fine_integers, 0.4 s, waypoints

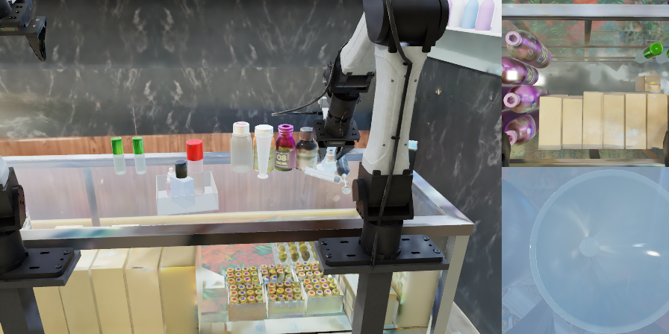R 351 -309 53, 43 1 -90, -1 -100 -1, 37. L 273 356 309, 46 0 -89, 2 -100 1, 98. Camera -561 -50 409, 92 -6 -39, -7 -100 0
35097,-30865,5277,-30547,144,-6826,3740,27260,35559,30865,30513,342,7402,9820

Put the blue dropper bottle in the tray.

35138,-31069,5188,-30554,240,-6852,3673,27258,35557,30868,30512,341,7403,9820
